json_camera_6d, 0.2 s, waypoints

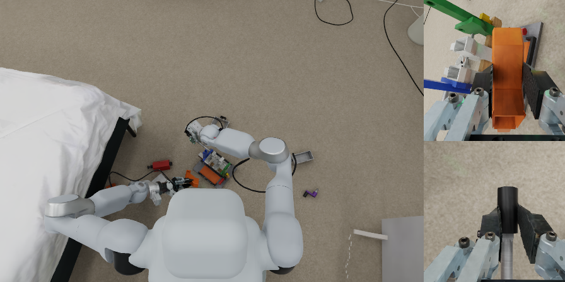R -122 -29 1463, -40 0 92, 62 -74 27, 19. L -105 219 1352, 85 -8 52, -22 84 50, 28. Camera 1495, 0 -34 -94
{"right": {"position": [-0.122, -0.029, 1.463], "rotation": [-0.675, -0.675, -0.297, 0.619, -0.738, 0.269], "gripper": 0.019}, "left": {"position": [-0.105, 0.219, 1.352], "rotation": [0.474, 0.539, -0.696, -0.224, 0.839, 0.496], "gripper": 0.028}}

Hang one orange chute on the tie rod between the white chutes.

{"right": {"position": [-0.122, -0.029, 1.463], "rotation": [-0.679, -0.670, -0.299, 0.613, -0.742, 0.271], "gripper": 0.006}, "left": {"position": [-0.102, 0.214, 1.348], "rotation": [0.404, 0.657, -0.636, -0.344, 0.754, 0.560], "gripper": 0.015}}
